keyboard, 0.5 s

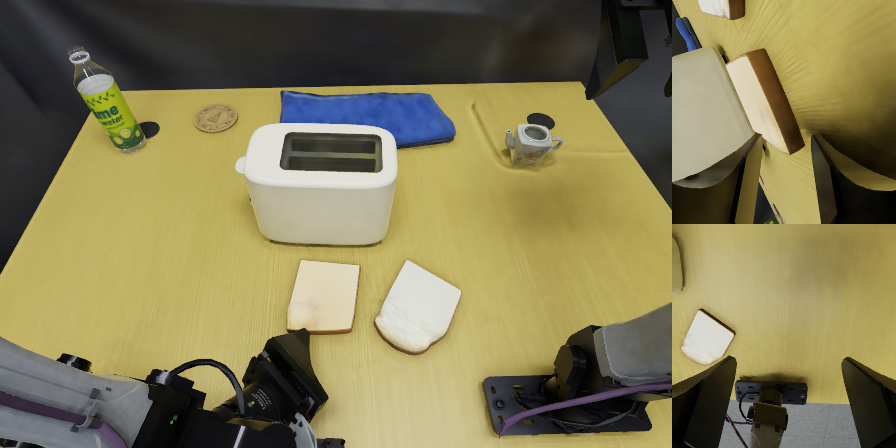R 330 241 363, -4 90 44, 100 2 6, 87. L -53 529 158, 59 55 59, -38 84 -39, 39. Camera 557, 0 82 58, 100 0 0

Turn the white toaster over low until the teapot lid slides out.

L> a5 r86 w22 k11 q1 l4 z11
